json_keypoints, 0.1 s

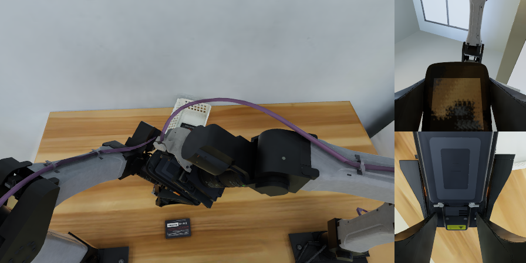R 131 40 224, 28 51 -81, 87 -50 -1, 49. L 132 41 198, -49 -86 -11, 87 -50 -1, 75. Camera -47 72 742, 52 -7 -85, -8 -100 4
{"right": {"points": [97.1, -21.5, 321.1, 100.8, 57.1, 224.1, 161.1, 22.7, 223.3]}, "left": {"points": [191.0, 144.7, 211.7, 172.8, 17.8, 197.3, 90.4, 64.9, 198.6]}}

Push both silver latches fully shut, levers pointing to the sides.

{"right": {"points": [98.0, -19.1, 322.4, 102.0, 60.4, 226.1, 162.4, 25.4, 225.0]}, "left": {"points": [192.1, 146.5, 210.6, 157.1, 29.5, 196.0, 110.1, 55.9, 196.9]}}
